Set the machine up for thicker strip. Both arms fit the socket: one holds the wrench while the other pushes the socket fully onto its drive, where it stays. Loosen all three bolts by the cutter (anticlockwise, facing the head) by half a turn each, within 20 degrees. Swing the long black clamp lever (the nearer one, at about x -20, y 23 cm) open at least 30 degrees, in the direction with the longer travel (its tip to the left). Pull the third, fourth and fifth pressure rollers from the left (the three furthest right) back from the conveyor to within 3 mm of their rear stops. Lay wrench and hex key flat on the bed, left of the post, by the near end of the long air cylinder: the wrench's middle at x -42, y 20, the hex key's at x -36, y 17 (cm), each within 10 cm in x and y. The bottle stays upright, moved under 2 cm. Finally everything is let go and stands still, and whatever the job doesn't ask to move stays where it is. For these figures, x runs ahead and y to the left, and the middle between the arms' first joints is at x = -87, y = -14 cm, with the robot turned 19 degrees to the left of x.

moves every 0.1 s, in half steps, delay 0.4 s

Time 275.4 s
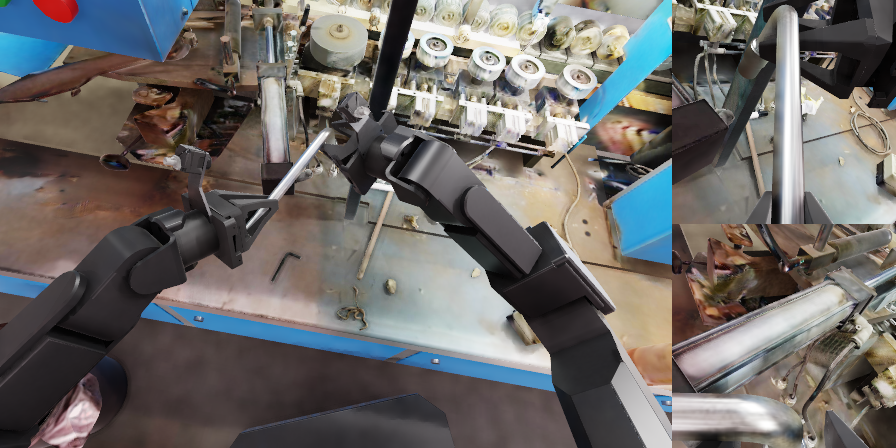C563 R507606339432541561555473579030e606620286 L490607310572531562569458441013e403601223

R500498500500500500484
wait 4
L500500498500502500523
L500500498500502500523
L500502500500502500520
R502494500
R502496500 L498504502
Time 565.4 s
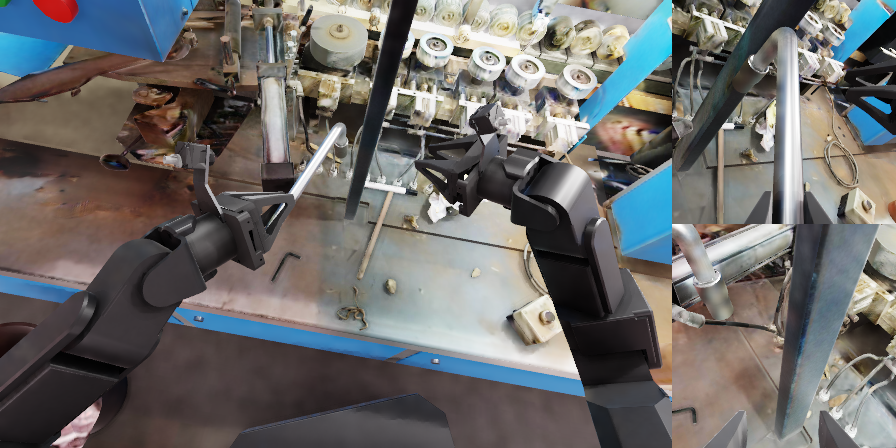C563 R541602330434545560563491577032e627630271 L496599306570527566567443452014e406607227

R463484491509496495500 L470508519498494498490
R462494501507498495500 L481496512
R454494500507496495500 L485492507
R468494503e484476519 L485492507
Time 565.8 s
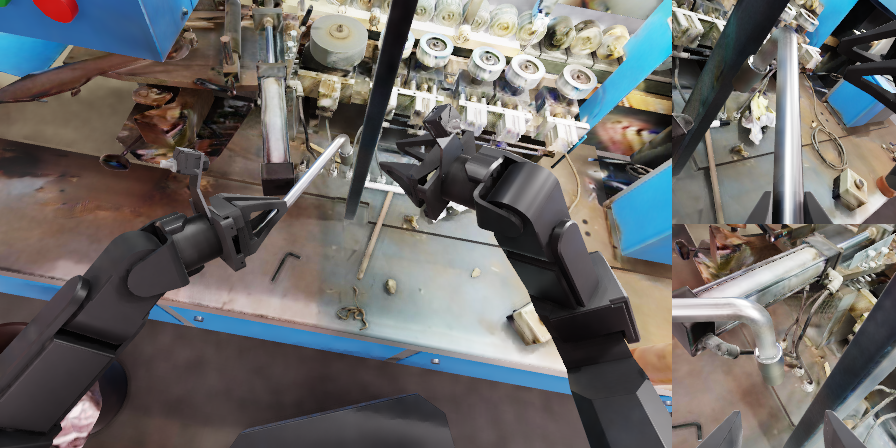C563 R528597326434545561559481578036e618626278 L493605308579521558559444441014e405610223

R483502515e499478512 L485492507
R486504517 L490496505
R494508522 L492502503
R490506517 L496502502
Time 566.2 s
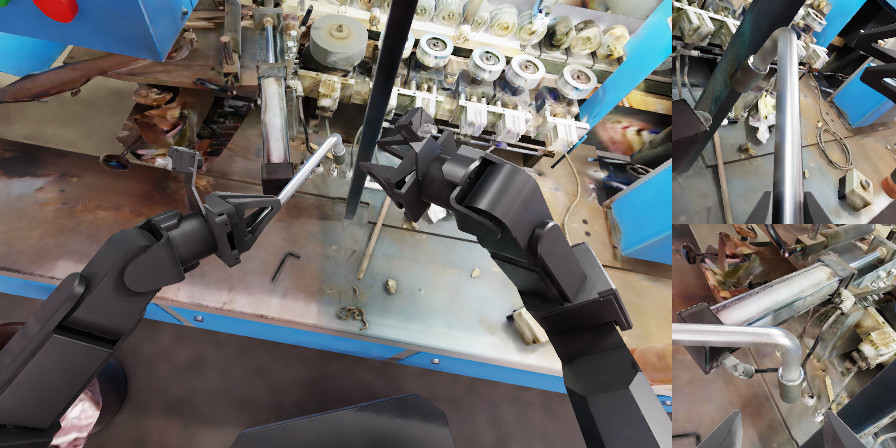C563 R521596324434543561557476578036e614623282 L491606309578522559559444442014e405611222

R491506515
R489504515
R487502515
R491500511
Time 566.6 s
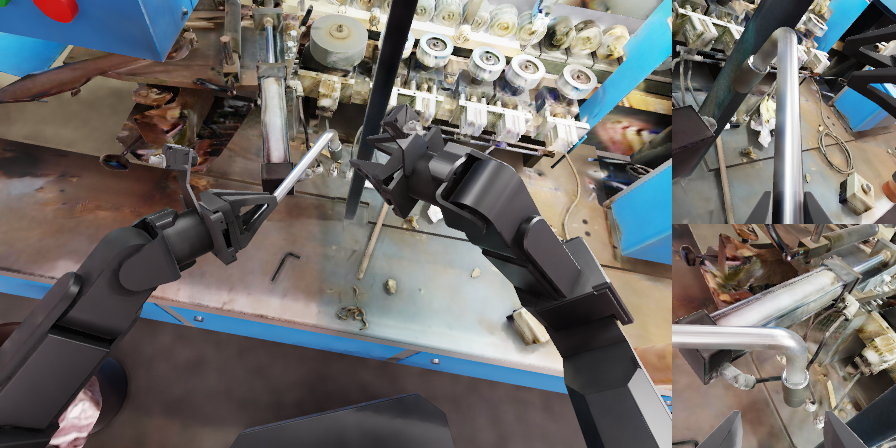C563 R519597326434544561557475578036e613621283 L490605310577521560560444442014e405611222

R495496508
R497496506e504486504
R497496506e504486504
R499496506
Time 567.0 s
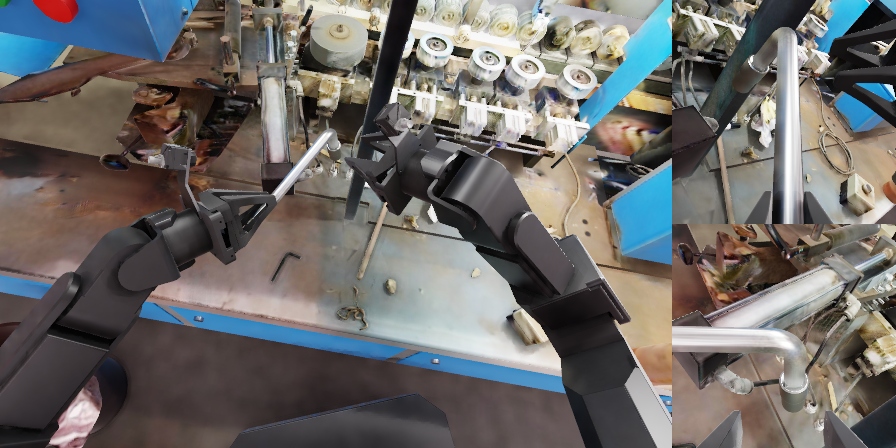C563 R517599328435544561557476578036e612621283 L490605310577521560560444443014e405611222

R502498504
hold
hold
hold
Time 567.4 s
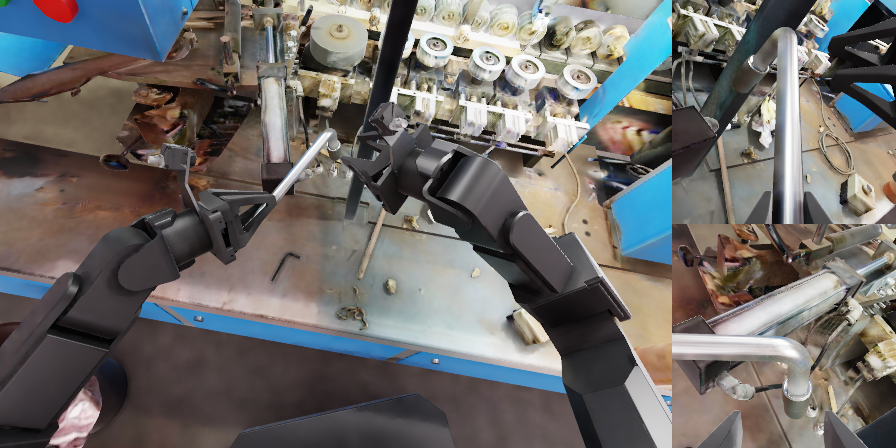C563 R516598328434544562557475578036e612620284 L490605310577521560560444443014e405611222

hold
hold
hold
hold
hold
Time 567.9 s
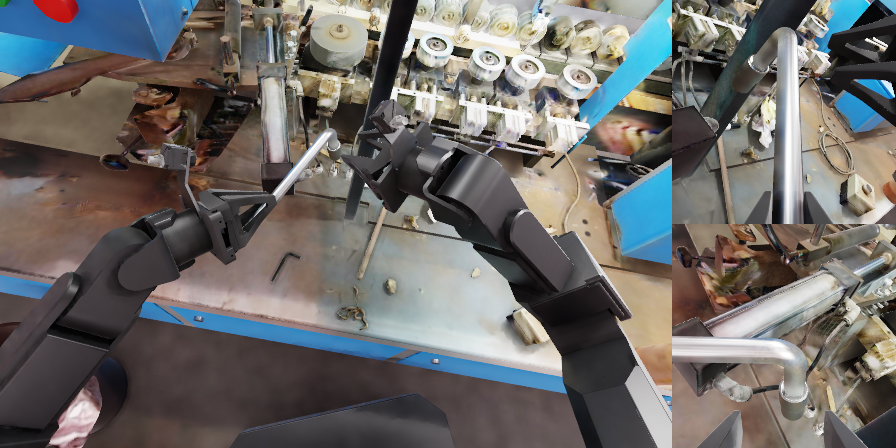C563 R516598329435544562557475578036e612620284 L490605310577521560560444443014e405611222

R494510518498498500500
R487522533498498498500
R484530541494500495500
R481528532
R482514520
R477512512
R477510510
R479510510
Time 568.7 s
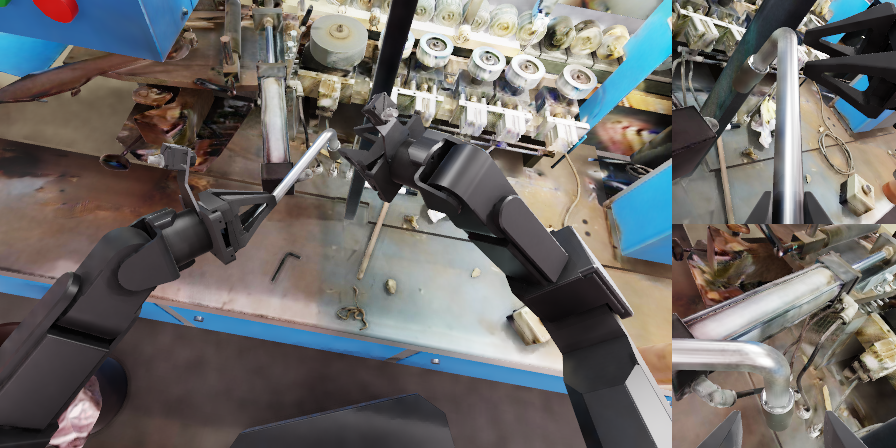C563 R515602335435545561556474578036e611619285 L490605310577521560560444443014e405611222

R484506505
R486504505
R484504505
R481506506
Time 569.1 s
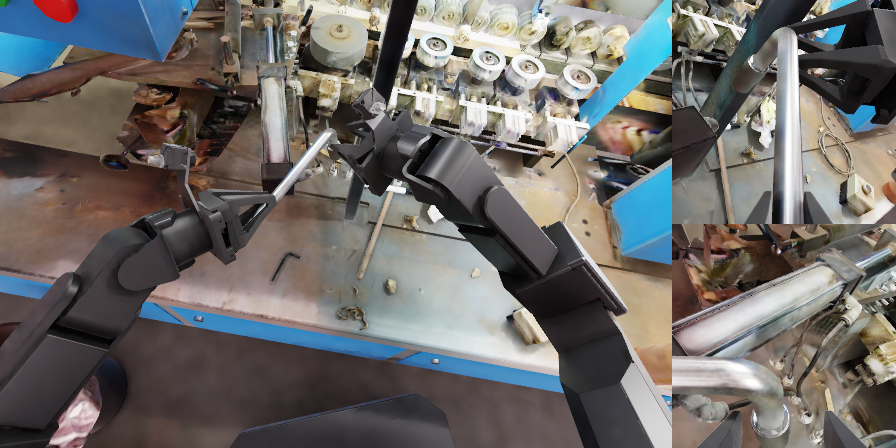C563 R512604338435546561556475579036e609619286 L490605310577521560560444443014e405611222

R479506506
R484504505
R490502501
R492500497
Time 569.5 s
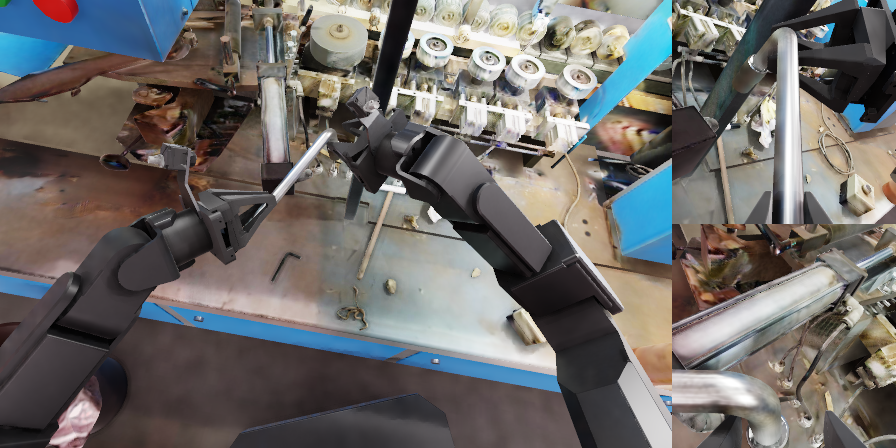C563 R511605339435546561556475579036e608619286 L490605310577521560560444443014e405611222

R492500497
R490500497
R492500497
R492500497
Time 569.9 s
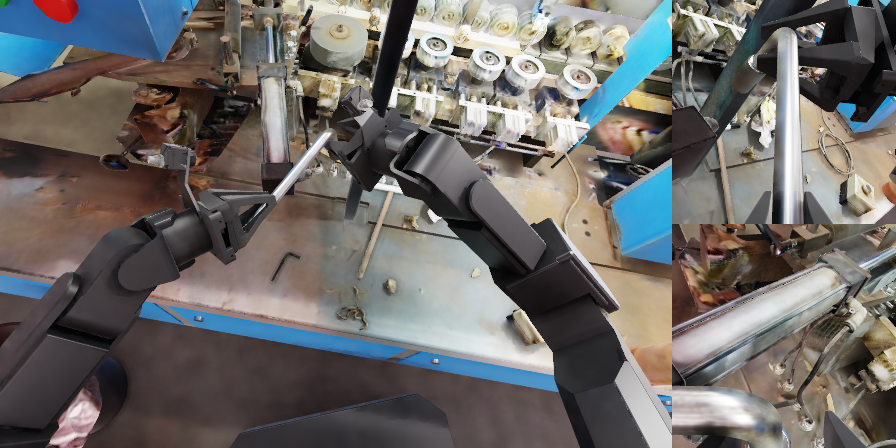C563 R510606340435546561556476579036e607619286 L490605310577521560560444443014e405611222

R496500498
hold
hold
hold
R500500500500498500463
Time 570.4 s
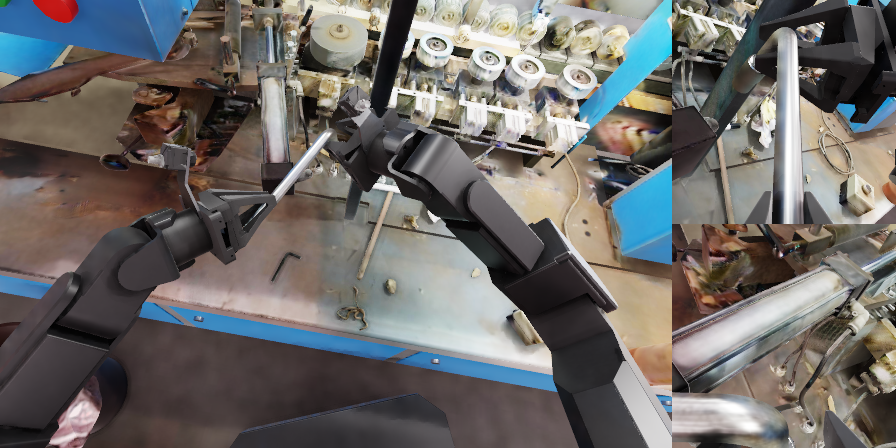C563 R509606340435546561556475579036e606619286 L490605310577521560560444443014e405611222

R500500500500498500463
R502500502500500500477
R504498502500502500486
R504498502498502500486
R504498502500500502486
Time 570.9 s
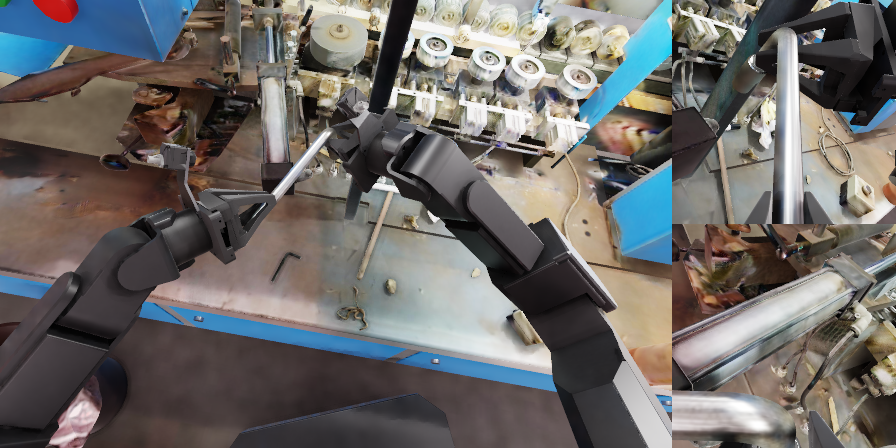C563 R508606340434546560555475580018e606619287 L490605310577521560560444443014e405611222

R502498502
hold
hold
hold
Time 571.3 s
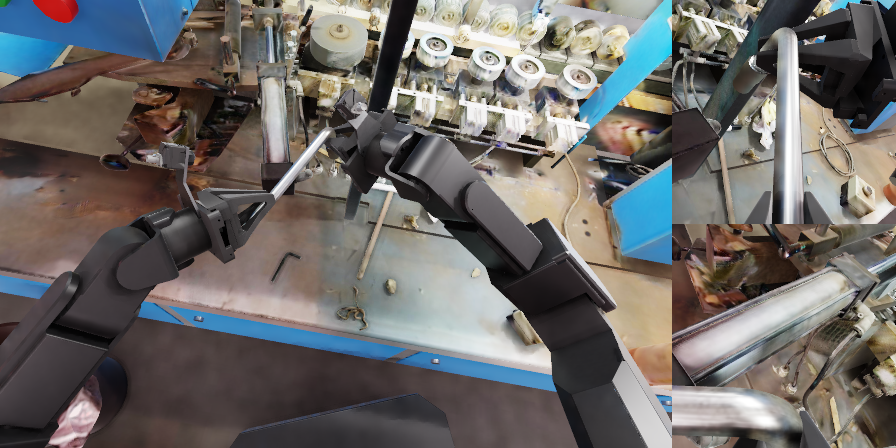C563 R508607340434546560555475580014e606619287 L489605310577521560560444443014e405611222

L500502500500500500522
L502502498500500500522
L500502500500500500520
R498496496
R498496496
R500496498
hold
L500502500500500502507
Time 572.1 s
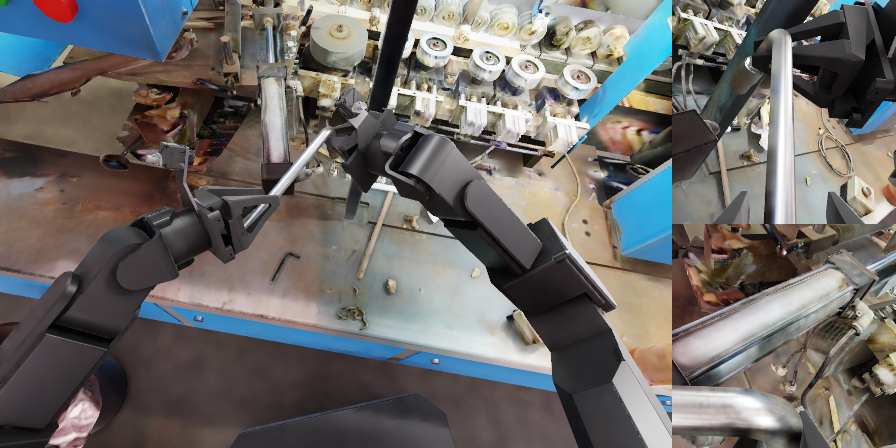C563 R508607340435546560555475580014e606619287 L489605310577520560560444442034e405611222

L500502500498500502507
L500502498497504512500
L500502496496510520500
L498500500498510526500
L494508503497506530500
L491508507501502532500
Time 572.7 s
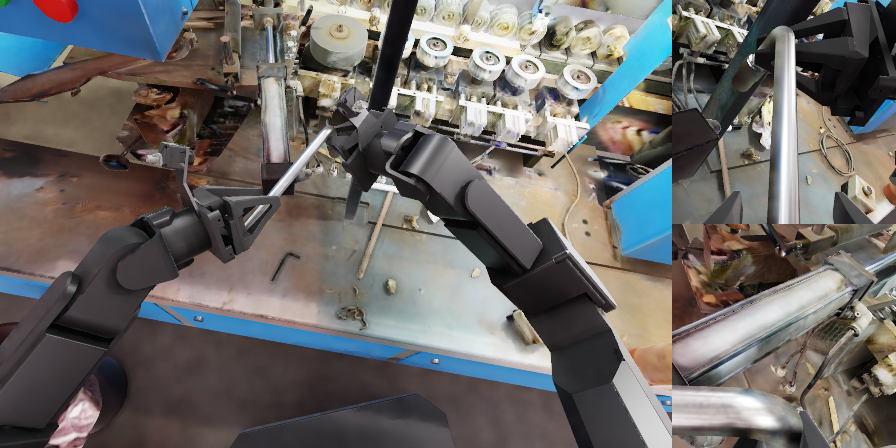C563 R508607340435546560555475579014e606619287 L489605310577522559560444443040e405610222

L491506505507498531500
L496506504511494529500
L500508498513494531500
L505504490515496529500
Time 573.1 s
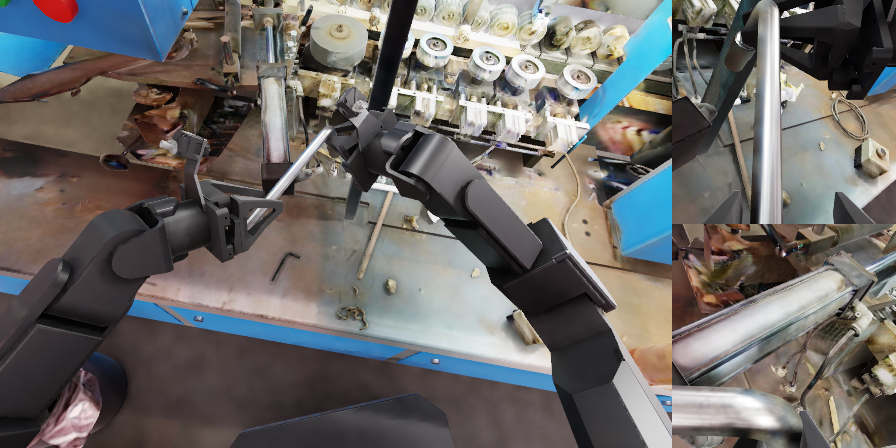C563 R508607340435546560555475580014e606619287 L490604309576536554565455439040e405605225

L505500490519496530500
L505504490519494530500e503494506
L507504491517494530500e505496510
L513504491518496526500
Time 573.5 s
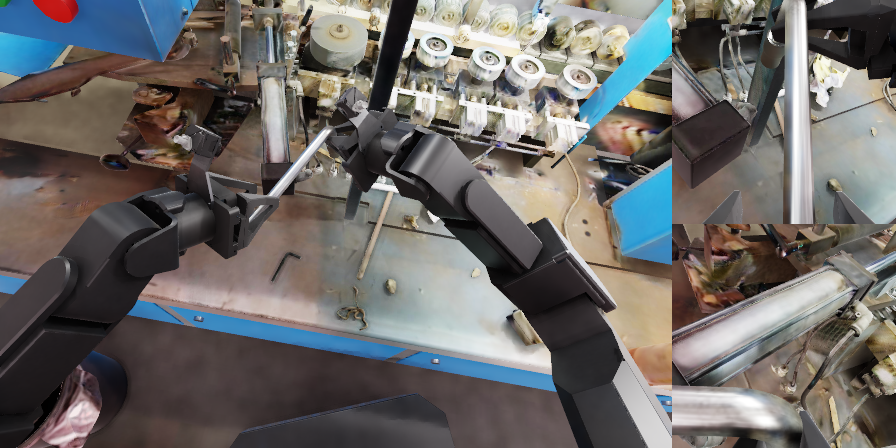C563 R508607340435546560555475580014e606619287 L488605311564546561576475440040e404600227

L517504491518496528500
L517504491518496528500
L519504494518496528500
L517506493518496528500
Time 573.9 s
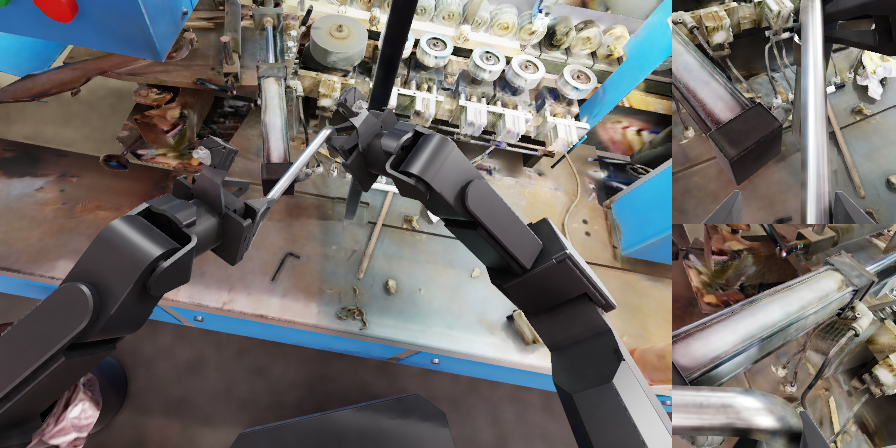C563 R508607340435546560555475580014e606619287 L486605311549549572583500444041e405598228

L516506495518496526500
L514506495518496526500
L512506495516496524500
L514504497516498522500
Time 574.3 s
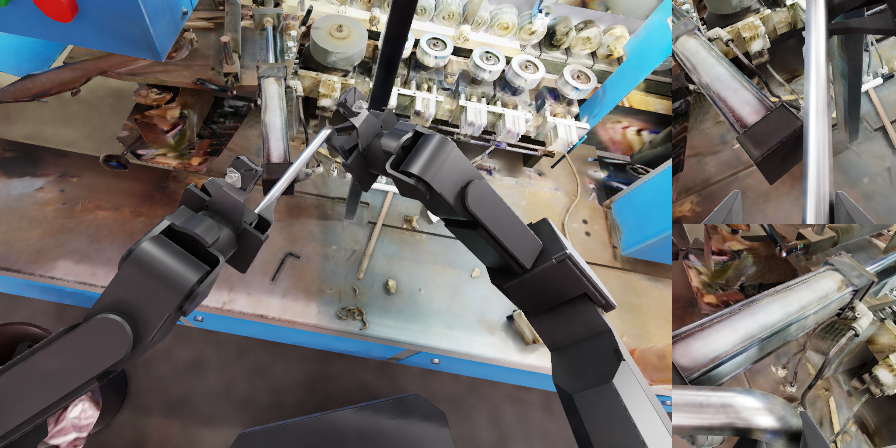C563 R508607340435546560555475580014e606619287 L486605311534547582584525451041e406596231

L512504497516500520500
L512506497516500520500e511512513
L510506497516500518500e511516513
L510508499515500513500
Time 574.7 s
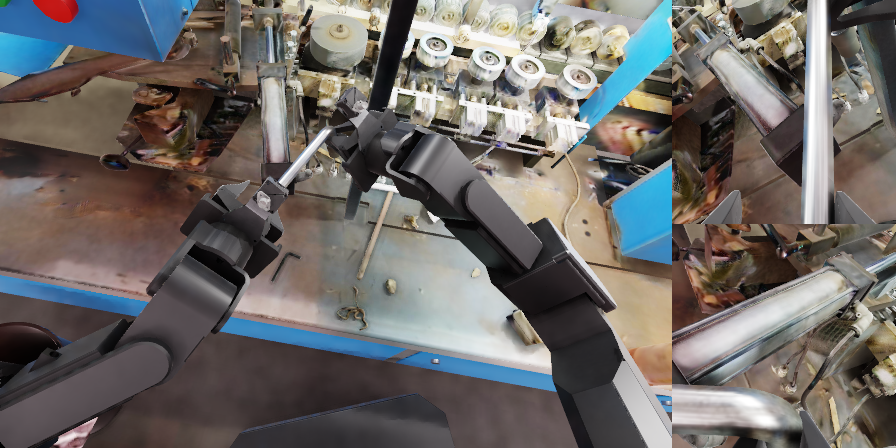C563 R508607340434546560555475580014e606619287 L486605311522540589579546460041e407594234

R500504500 L508508501515498515500
R500504500 L506508503515498515500
L506510503515500513500
L506512501507500509500
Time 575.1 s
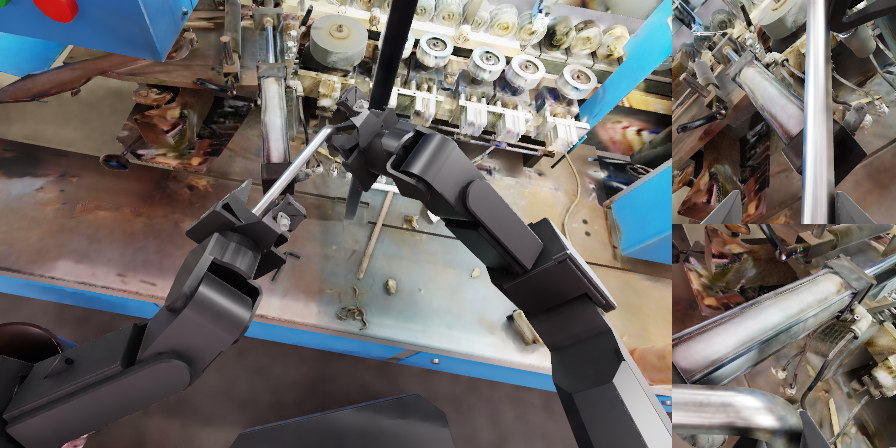C563 R508606340434545560555475580014e606619287 L486604311515530594572562469041e409595236

L504512502
L504510502
L506508503
L506508503
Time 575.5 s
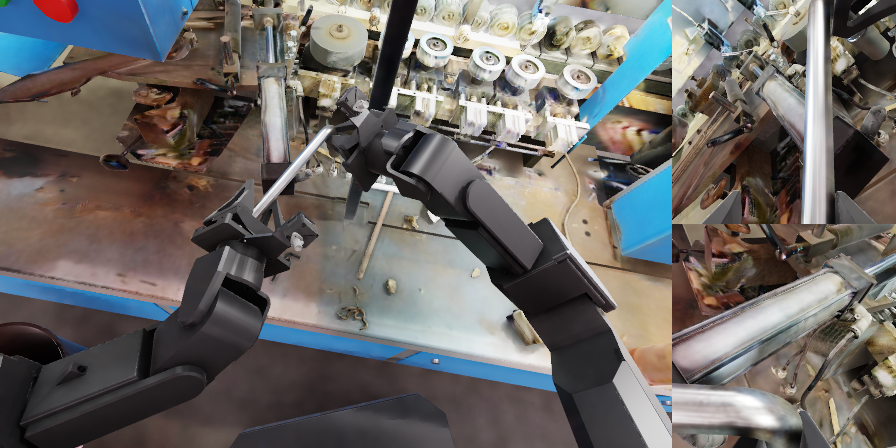C563 R508606340434546560555475580014e606619287 L486603311512520597566572477041e409596237

L506508503
L504506502
L502504502
hold
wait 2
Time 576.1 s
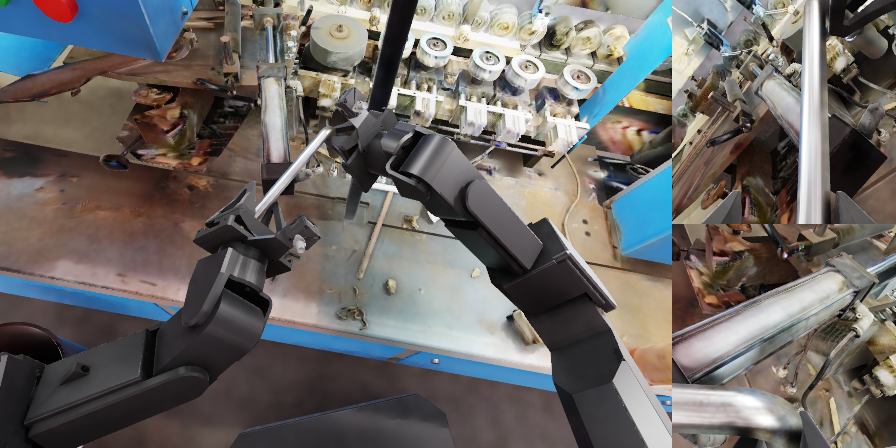C563 R508606340434546560555475580014e606619287 L487604311511520597565572477041e410596237

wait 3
L504504496498500502488
L509508495496500504488
L515508493495502506494
L513502493497504506500
L509496495500502502471
L502494496500502500471
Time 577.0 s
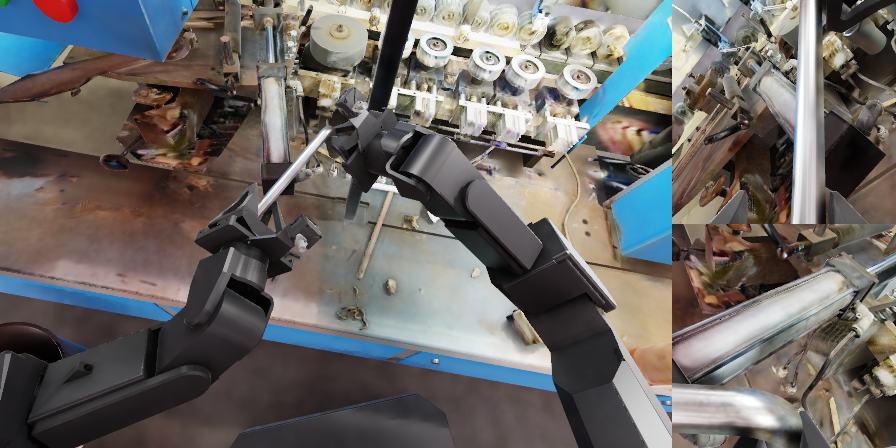C563 R508606340434546560555475580014e606619287 L487605311510522597565572477032e410597238

L504494496500502500484
L504494496500502500486
L504492496502502500486
L504492496502502500487
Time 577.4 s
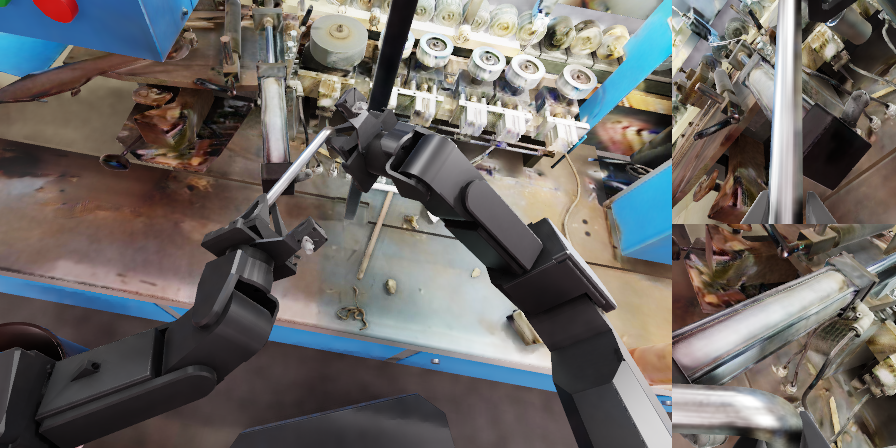C563 R508607340434546560555475580014e606619287 L488608311510525596563573475015e411597239

L502494496
L502494496
L502494496
L502494498
L502496498
L502496496
L502498496
L502498496
R500500500500502500520 L502498498
R500500500500502500520
R502498498500500498524
R503500492500498498509 L496502502
R516488479 L496500504
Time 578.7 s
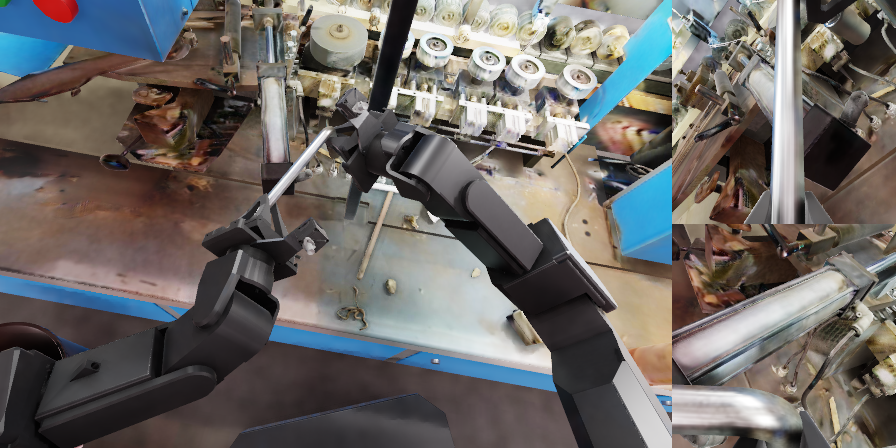C563 R508607340434546560555475580015e606619286 L488607310510525596562574474014e411596239

R523480468 L496500504
R527476464 L496500504
R523486470 L496498504
R518494474 L496498504
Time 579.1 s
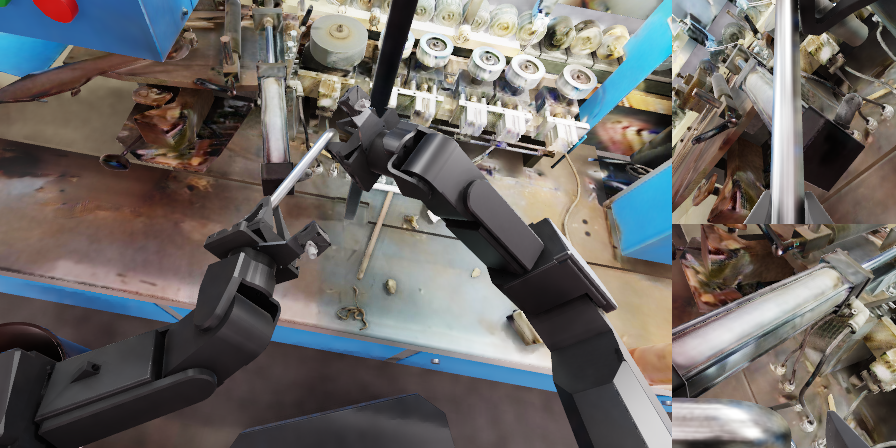C563 R509606340435546560556476579038e606619286 L489607310511525596562574474014e411596239

R514498477 L496498504
R514502481 L496498504
R510504483 L496498504
R510506483 L498498504
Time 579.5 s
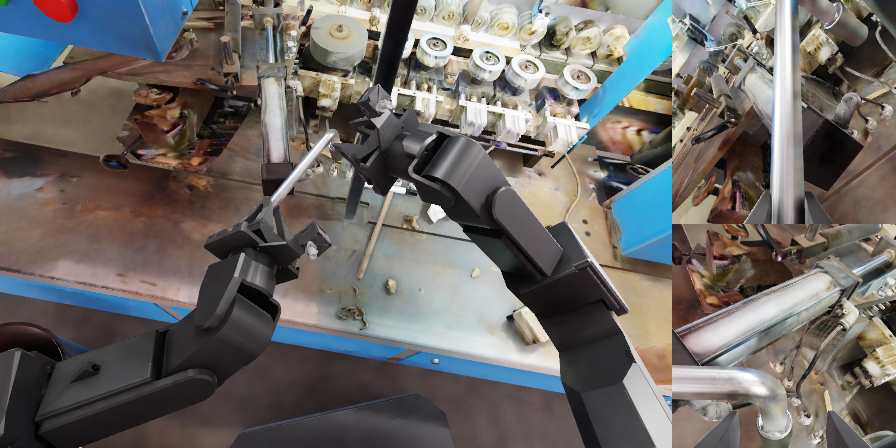C563 R514601336434545561556475579039e610618285 L489608310511525596562574473014e411596239

R510506483 L498498502
R512506483
R507510487
R503514490
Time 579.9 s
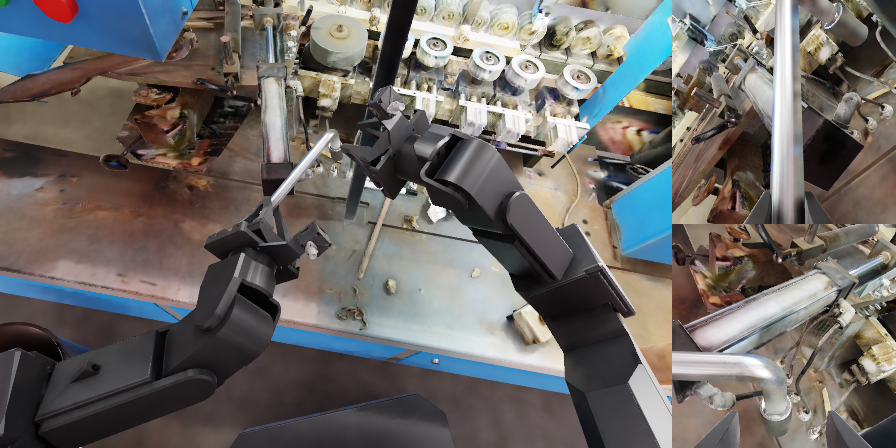C563 R516599333434544561556475579039e612618285 L489608310511525596562574473014e411596239

R501516492
R501516492
R501516492
R501514494
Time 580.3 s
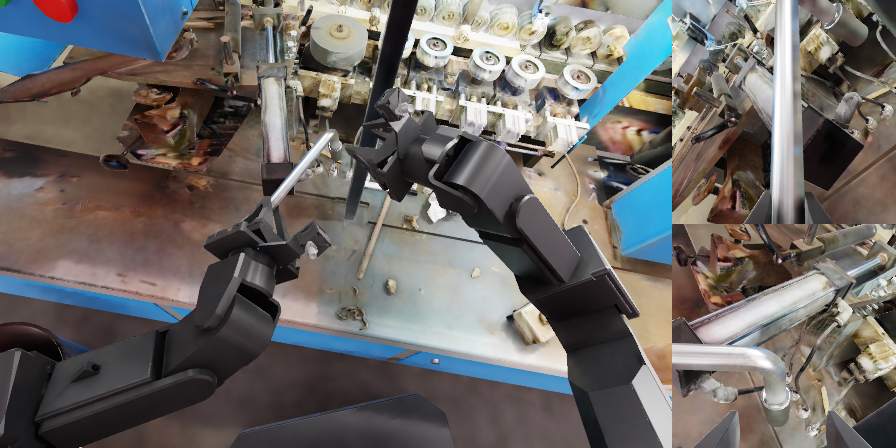C563 R517597332434544561556475579039e613618285 L489608310511525596562574474014e411596239

R500510496
R500504498
hold
hold
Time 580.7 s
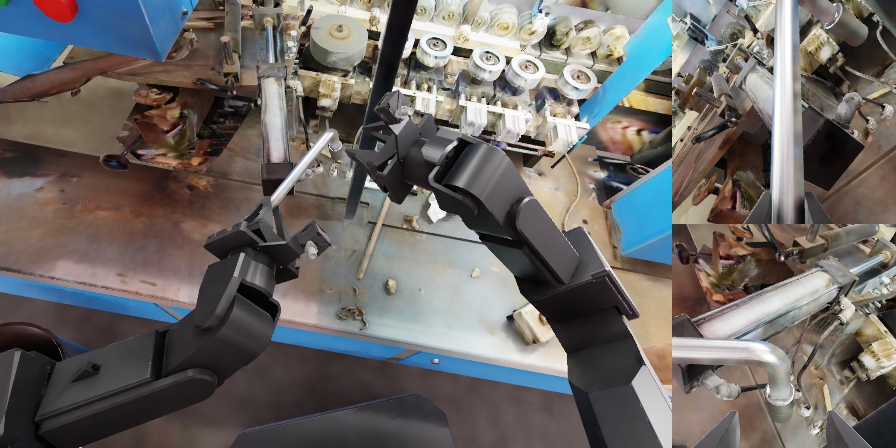C563 R518598331434545560556475579039e614618284 L489608310511525596562574474014e411596239

hold
R530506501493504507492
R558510501487506515492
R576512507487510515495
R574506507487510515492 L488474505490496505490
R568500502486508519492 L475448508481494508490
R568502504488510517495 L471416511489492511490
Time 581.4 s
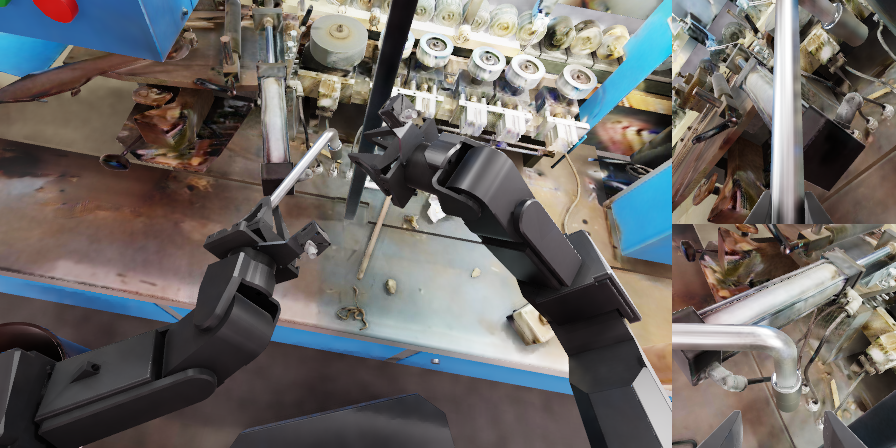C563 R520600330433546558556480580033e616620282 L489607310511525596562574474014e411596239

R574508505488512517492 L464418517491490509490
R572506502486510519492 L466440521487488511490
R570506504486510517495 L468450523487488509490
R571502512486510517494e530522460 L478452540491486505490
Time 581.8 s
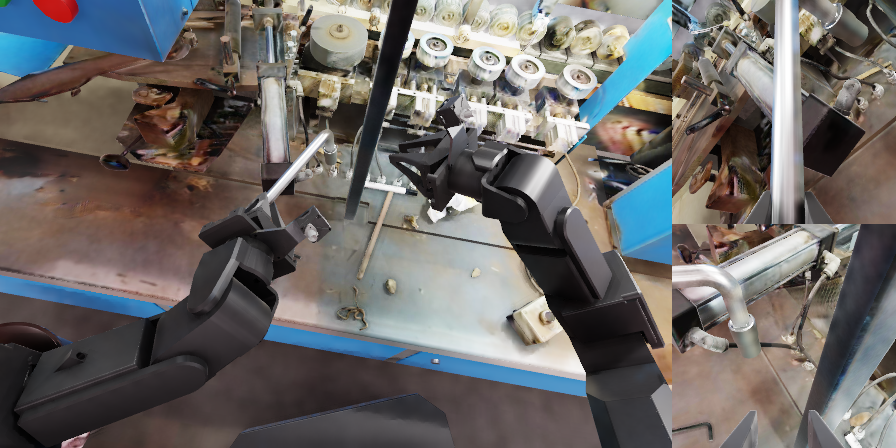C563 R535603331431545557563496578022e626624275 L487603310508536593560573467014e411590239

R573502515484510521494e526522460 L489460553491482505490
R557504517486512517500 L502478546494488503490
R549510533485514515500 L507488555498488502490e537464537
R539504540480510518500 L502502564498482502490e544464542
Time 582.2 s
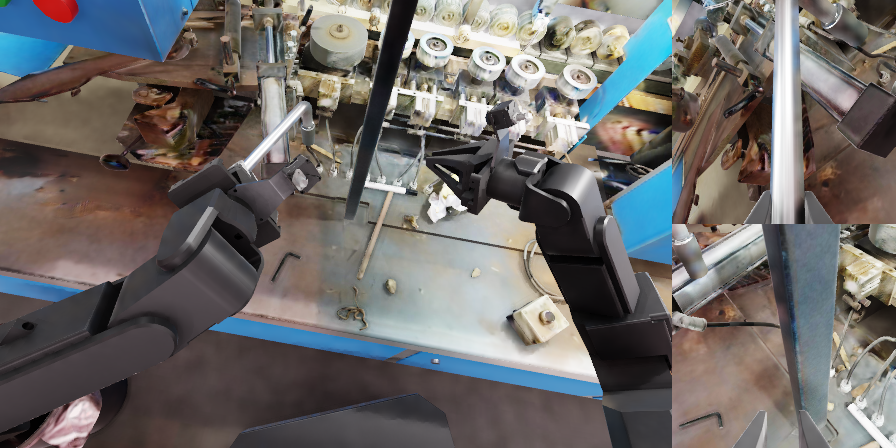C563 R548605331429543557566512574012e635628266 L480592313498545589558573464014e411578239

R536506541482510516500 L504504565498482504490
R526504548482512516493 L510510563498486504490
R515502556478512520493 L504508571499484506490
R507496553482510518500 L500506566500486504490e547474536
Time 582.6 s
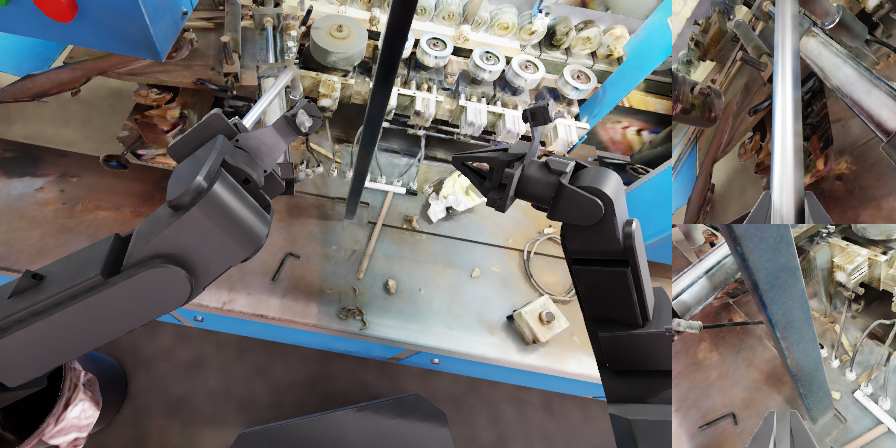C563 R557605333427540556567527569006e638630261 L479587323488548587561572469014e416573245

R494482564484508521500 L500506568499492506490e542472530
R487472573482510522500 L494506570499496508490
R488476567484508519500 L492510562499496506490
R482478565484506519500 L491514559499500508490
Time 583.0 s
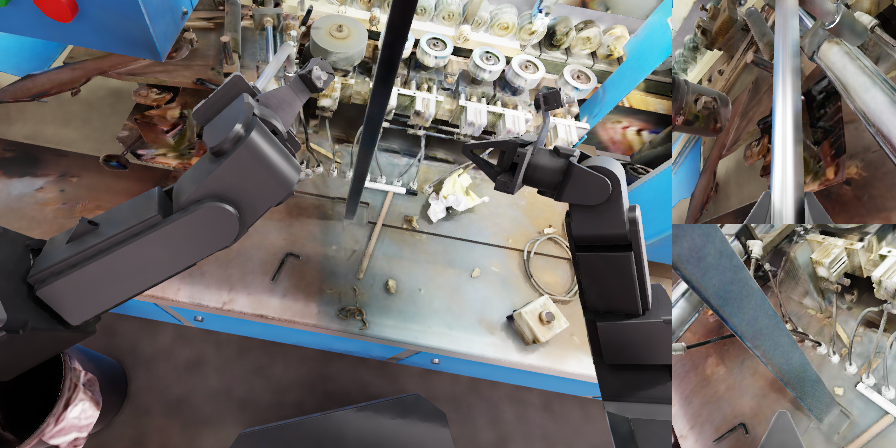C563 R562607340427540555568543559000e636631262 L481588335479549585564573474014e424569253

R481482575480510520500 L490516565499508510490
R478480568484508519500 L491516557497506510490
R472480566484506519500 L485518559499508510490
R473486574478508520500 L486516565499514512490
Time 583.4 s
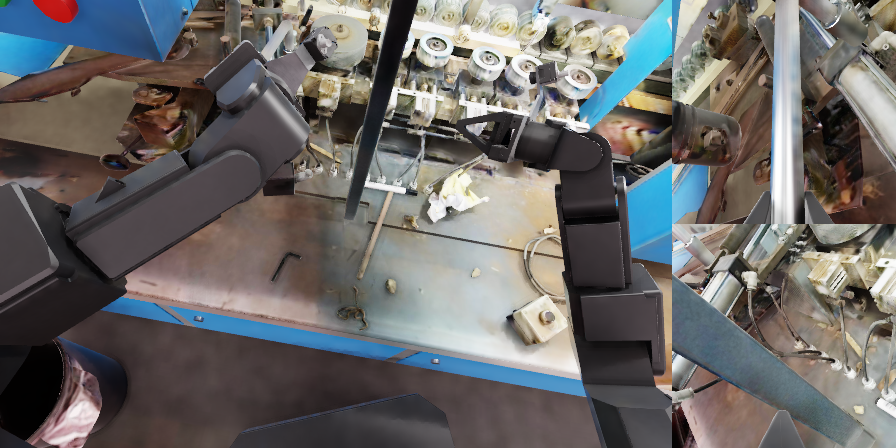C563 R560605350425537555565557550000e629631268 L480588347477547585562575475014e431566258

R474484564482506518500 L485514555499508510490
R464484561484506517500 L481512557501508510490
R462490565480508518500 L484512563501514512490
R459488557482504516500 L483510557499508512490
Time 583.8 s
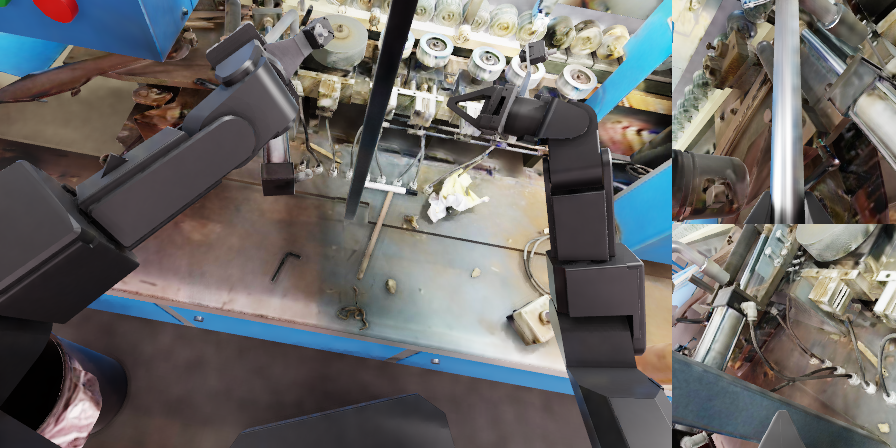C563 R557604361423535554559570539000e621628275 L479590359482546587555578470014e434566260

R449486550485504515500 L481508551501504508490
R449492554485506515500e433470534 L486506549503506508490
R447492549485504515500e433470532 L486510543501502508490
R438494547485504515500 L491514535499500506490
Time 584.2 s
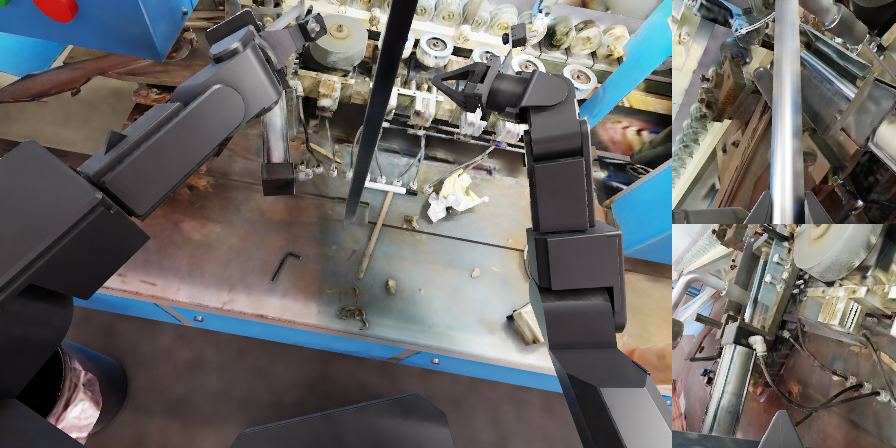C563 R551603372422533553552581528000e612624282 L478593369489545588547581464014e438566263

R444494547485506513500 L493516530
R448494544487504511500 L494522528
R457492526491502507500 L496522518497498506490
R466494523491502507500 L497520508497498506490
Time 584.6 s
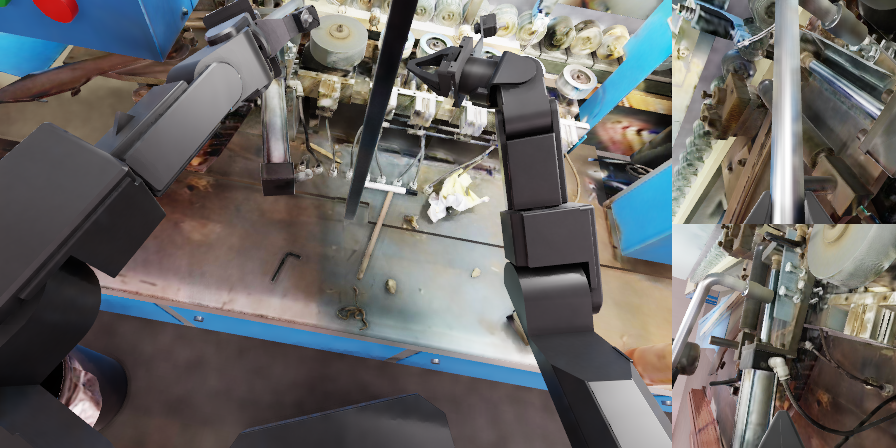C563 R541603380420530551545588518000e601620287 L476594378492544589544582463014e444565266

R470492523493502507500 L500512502
R466488523491502507500 L500510502
R464486517493500505500 L500510502
R471486515495500506500 L500510502
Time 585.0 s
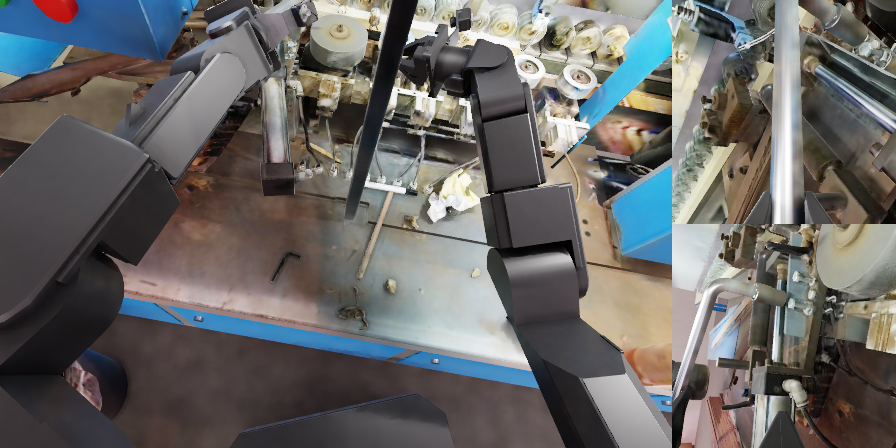C563 R533604386420530551540591511000e593614291 L475596382492544589543582464014e448566268

R479488514495502506500 L502508500
R479488512495502506500 L504506500
R475484510 L502504500
R473484510498500504500
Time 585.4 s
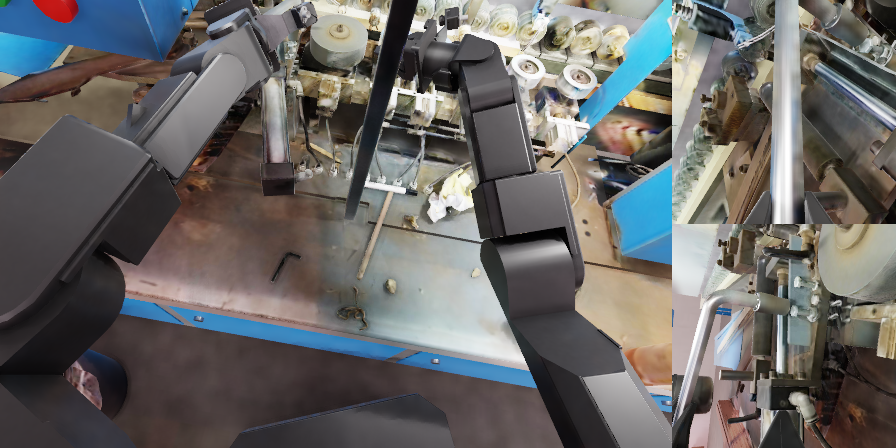C563 R529605389419529551538592506000e589610293 L475596382491544589543583464014e448566268

R477484508
R483484507
R490484503
R490482503
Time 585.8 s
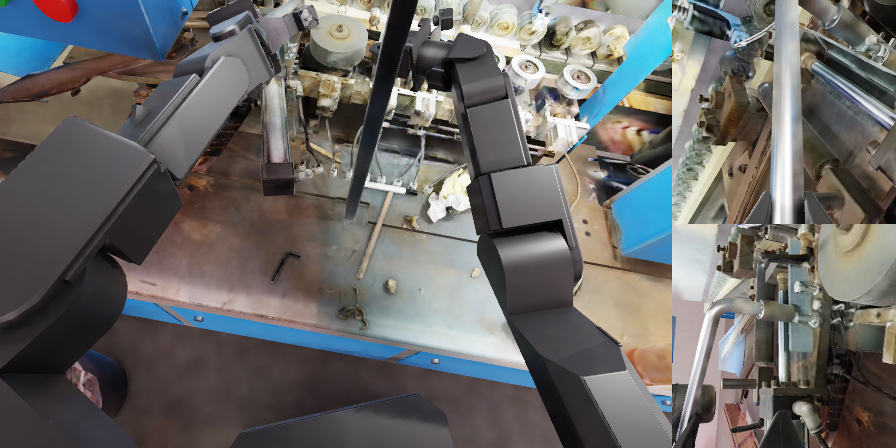C563 R526606391419529552536593503000e587608294 L476597382491544589542583463014e449566268

R490480501
R490480501
R490482501
R492490501
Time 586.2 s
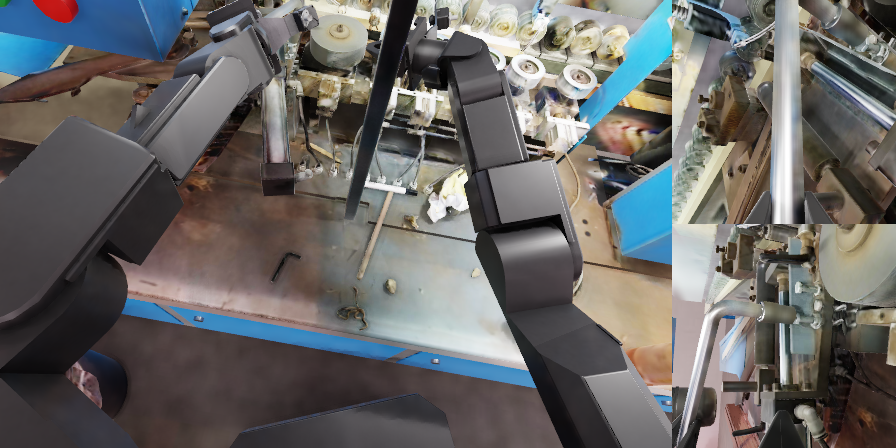C563 R525606392419529551535593503000e586606294 L476597382491544589542583463014e449566268

hold
hold
hold
hold
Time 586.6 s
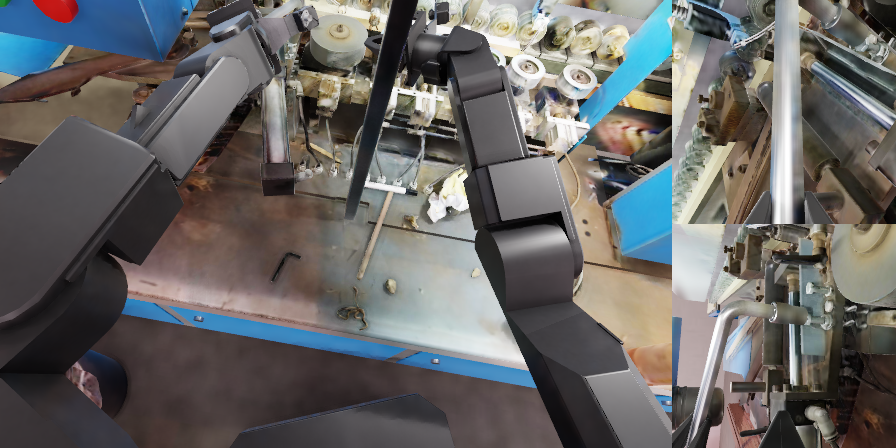C563 R524603392419528551535594503000e585605294 L475597382491544589542583463014e449566268

hold
L498502498
L500502496
L501506494
L501506492502502500490
L501508492
L497508494
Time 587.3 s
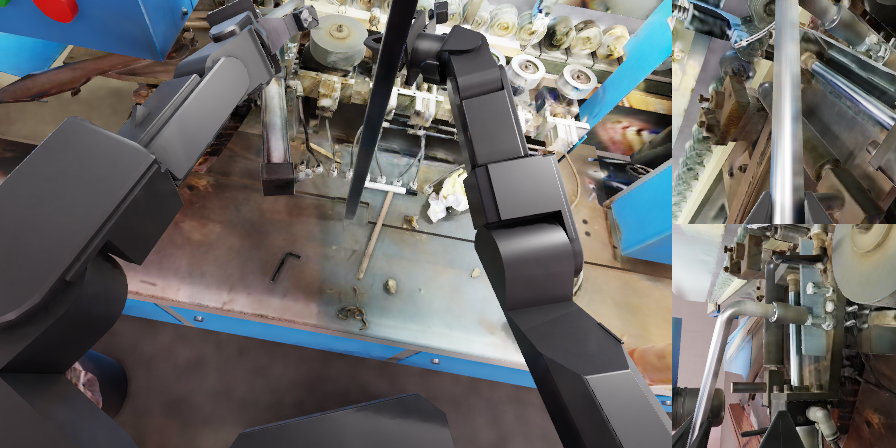C563 R524604392419528551535594503000e585605294 L475597382490544589542583464014e449566268

L492506495
L492504495
L492504497
L490506497
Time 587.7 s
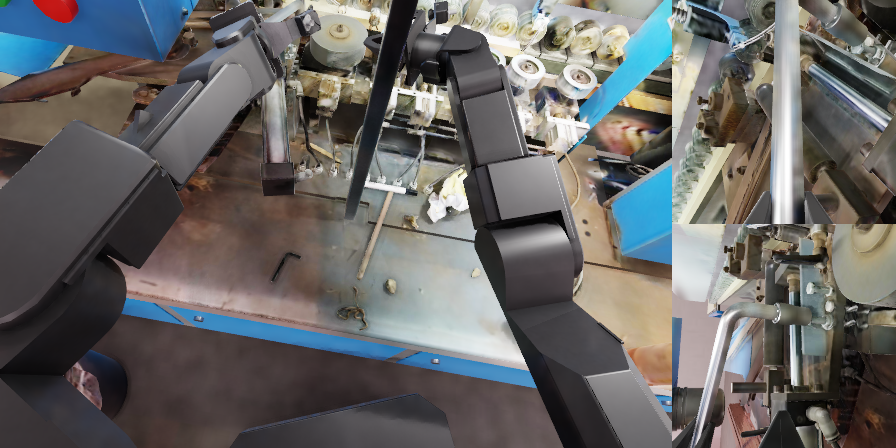C563 R524604392419528551535594503000e585605294 L476598382491543590542584464014e448567268

L488506497
L486506497
L484506497
L484506497
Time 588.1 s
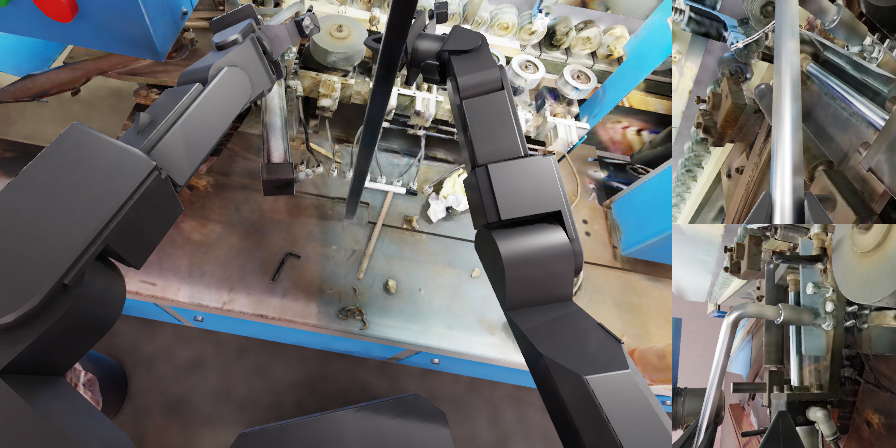C563 R524604392419528551535594503000e585605294 L476599381491543590542584464014e448567268

L484506497
L484506497
L484508497
L488506499
